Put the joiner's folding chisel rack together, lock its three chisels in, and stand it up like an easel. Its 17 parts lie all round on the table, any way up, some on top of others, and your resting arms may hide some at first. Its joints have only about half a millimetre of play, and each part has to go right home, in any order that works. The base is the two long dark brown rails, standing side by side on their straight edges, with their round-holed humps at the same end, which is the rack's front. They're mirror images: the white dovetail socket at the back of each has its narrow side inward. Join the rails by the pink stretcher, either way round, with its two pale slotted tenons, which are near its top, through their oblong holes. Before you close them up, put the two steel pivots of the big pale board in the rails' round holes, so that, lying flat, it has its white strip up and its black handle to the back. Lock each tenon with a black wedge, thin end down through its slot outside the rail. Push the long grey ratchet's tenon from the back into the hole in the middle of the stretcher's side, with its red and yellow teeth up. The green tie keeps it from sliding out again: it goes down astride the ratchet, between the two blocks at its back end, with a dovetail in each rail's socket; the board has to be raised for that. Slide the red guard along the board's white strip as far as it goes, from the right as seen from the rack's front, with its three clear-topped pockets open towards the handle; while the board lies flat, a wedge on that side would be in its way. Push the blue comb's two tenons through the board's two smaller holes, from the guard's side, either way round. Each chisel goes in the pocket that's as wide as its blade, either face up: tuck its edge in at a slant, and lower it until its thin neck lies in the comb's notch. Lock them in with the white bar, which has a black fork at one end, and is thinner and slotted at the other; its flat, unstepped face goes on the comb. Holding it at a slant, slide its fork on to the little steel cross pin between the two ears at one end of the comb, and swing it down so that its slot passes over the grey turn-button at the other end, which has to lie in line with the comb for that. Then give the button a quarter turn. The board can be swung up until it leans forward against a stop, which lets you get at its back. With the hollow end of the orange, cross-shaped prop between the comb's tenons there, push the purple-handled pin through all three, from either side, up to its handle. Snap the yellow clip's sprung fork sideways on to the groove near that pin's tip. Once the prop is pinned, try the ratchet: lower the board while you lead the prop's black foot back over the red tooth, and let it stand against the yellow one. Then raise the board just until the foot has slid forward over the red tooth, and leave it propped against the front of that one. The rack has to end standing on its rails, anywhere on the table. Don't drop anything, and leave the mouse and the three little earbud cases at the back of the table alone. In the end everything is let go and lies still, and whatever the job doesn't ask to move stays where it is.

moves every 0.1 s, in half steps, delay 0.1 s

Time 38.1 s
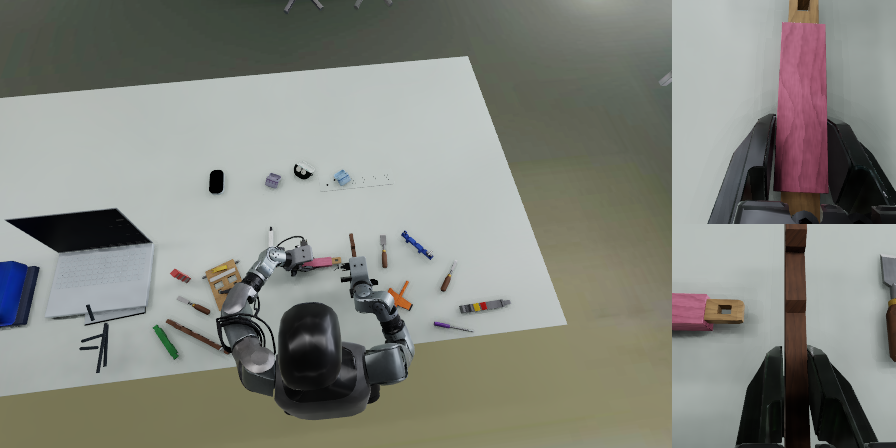C568 R510760311492572569599500512011e539738250 L476770317569572508512499401028e430718272

L503492506
L501498501500500500490
L499504499
L497504500499500501490
L496510496
L493514493496498504490
L493514493496498504490
L493516493496498504490
L493514493
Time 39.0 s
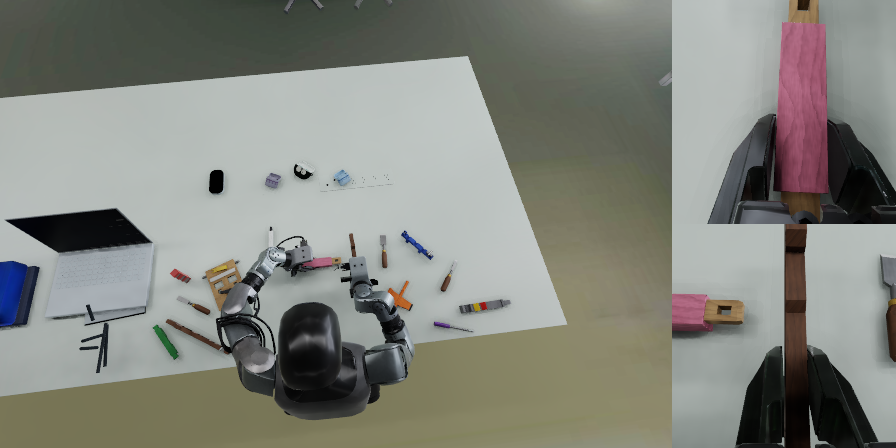C568 R510760311492572569599500512011e539738249 L476770317570571508512499401028e429718272

L493514493
L493514493
L493514493
L493514493
L493514493
L493514493496498504490
L493514493496498504490
L495512494
L495512494
L495512494
L495512494
L495512494
L495512494
L495512494
L495512494
L495512494
L495512494
R486508497 L495512494
R473516495 L495512494
R469520493 L495512494
R475520494 L495512494
R480516494 L495512494
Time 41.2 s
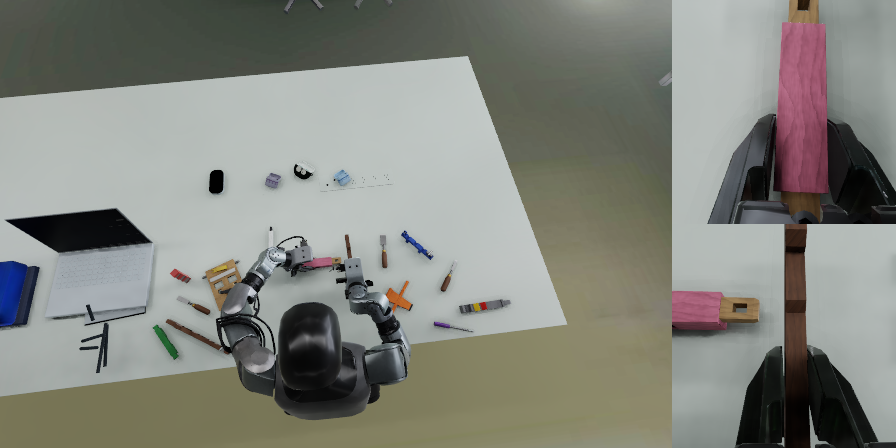C568 R505762311491571569599500512011e537739249 L476770317570571508512499401028e429718272

R486518494 L495512494
R493518496 L495512494
R493520496 L495512494
R494520497 L495512494
R494520497 L495512494
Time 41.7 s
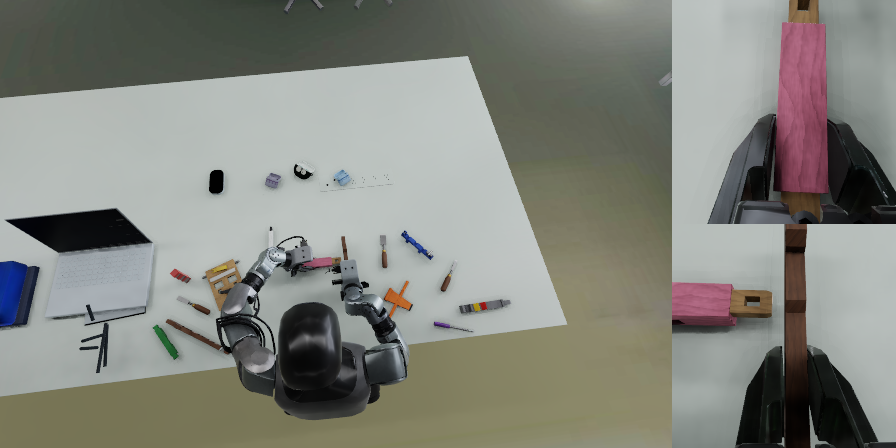C568 R503765310491572569599500512011e536739248 L476770317570571508512499401028e429718272

R497514497 L495512494
R500510497 L495512494
R500506497 L495512494
R502506496 L495512494
R502506496 L495512494
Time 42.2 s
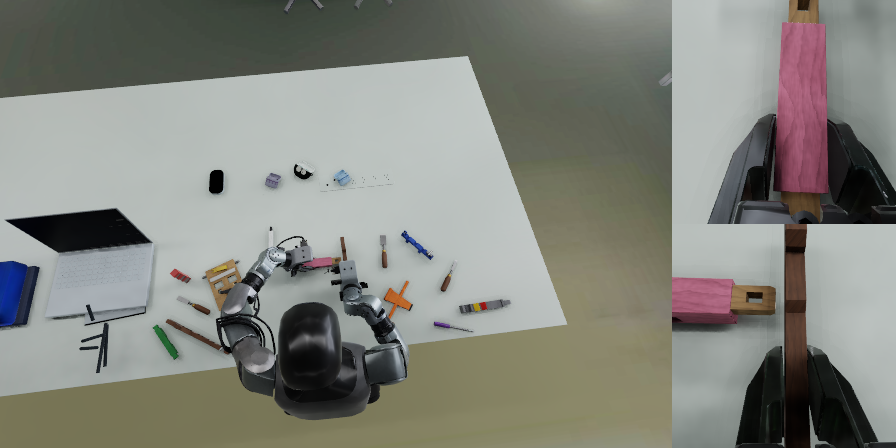C568 R502767310492572569599500512011e536739248 L476770317570571508512499401028e429718272

R502504496 L495512494
R500504497 L495512494
R500504497 L495512494
R500504497 L495512494
R500504497 L495512494
R500504497 L495512494
R500504497 L495512494
L495512494
L495512494
L495512494
L495512494
R500506500 L495512494
R500512500 L495512494
R500516500 L495512494
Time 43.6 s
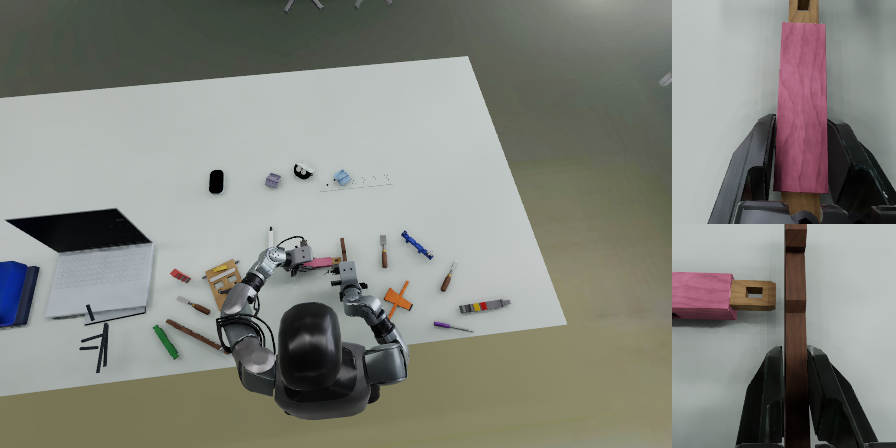C568 R502768310492572569599500512011e536739247 L476770317570571508512499401028e429718272

R500514500 L495512494
R499514501 L495512494
R500514500 L495512494
R500510500 L495512494
R500504500 L495512494
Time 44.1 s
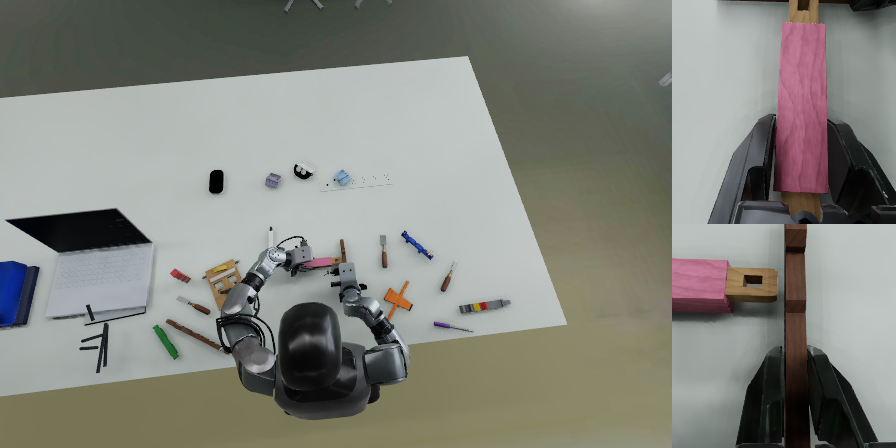C568 R502771310491572569599500512011e536739247 L476770317570571508512499401028e429718272

R501504499 L495512494
R501504499 L495512494
R501504499 L495512494
R503504497 L495512494
R503504497 L495512494
R503504497 L495512494
R503504497 L495512494
R503504497 L495512494
R503504497 L495512494
R503504497 L495512494
R503504497 L495512494
R503504497 L495512494
R502502493 L495512494
R502500490500502500490 L495512494
R499500490 L495512494
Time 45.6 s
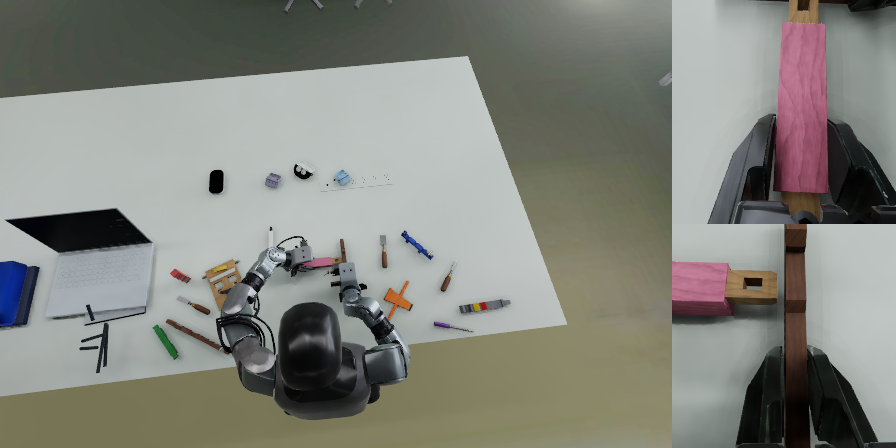C568 R502771310491571570599501512011e536739246 L476770317570571508512499401028e429718272

R497500494 L495512494
L495512494
L495512494
R492500497 L495512494
R485500495 L495512494
R480500497 L495512494
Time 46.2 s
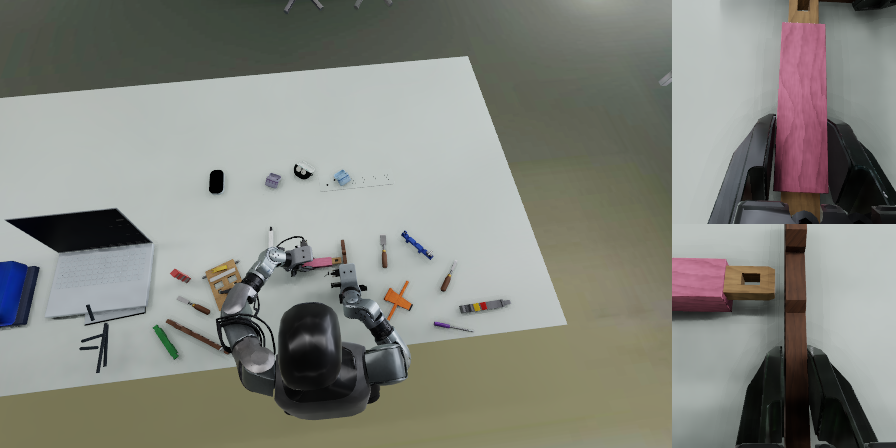C568 R502771309493571570599500510011e536739246 L476770317570571508512499401028e429718272

R479500498 L495512494
R476500498 L495512494
R476500498 L495512494
R472500496 L495512494
R469500496498494504490 L495512494
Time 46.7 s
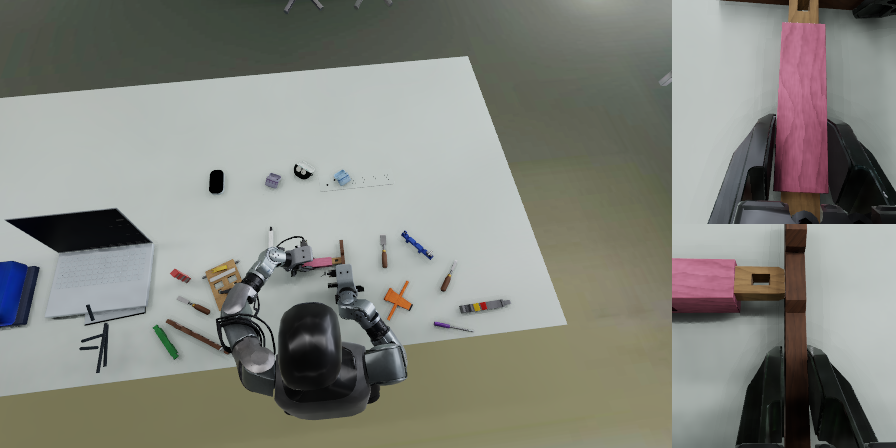C568 R501771309497571571600497507011e533740246 L476770317570571508512499401028e429718272

R462500495497492506490 L495512494
R458500493498492507490 L495512494
R459500492498492507490 L495512494
R456500492498488510490 L495512494
R449500490497486511490 L495512494
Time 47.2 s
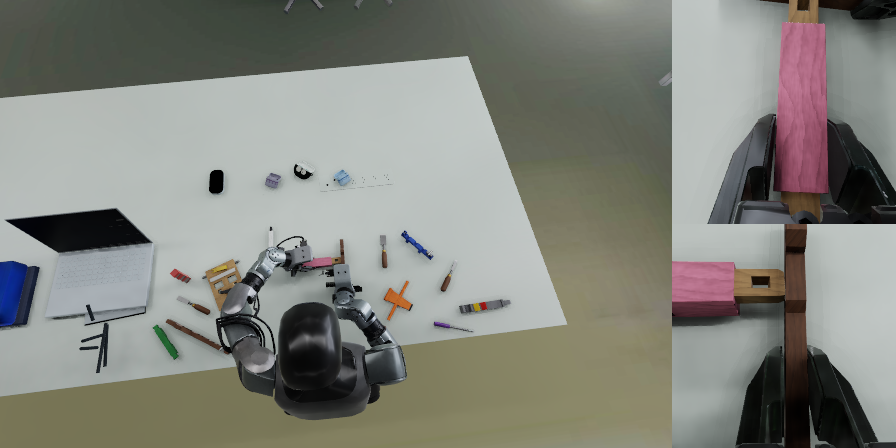C568 R500771309501570572600494504011e531740246 L476770317570571508512499401028e429718272

R447500490495486513490 L496512493
R445500488494484514490 L496512493
R444500487495484515490 L499512493
R442500486495482515490 L500512492
R442500486495482515490 L499512493
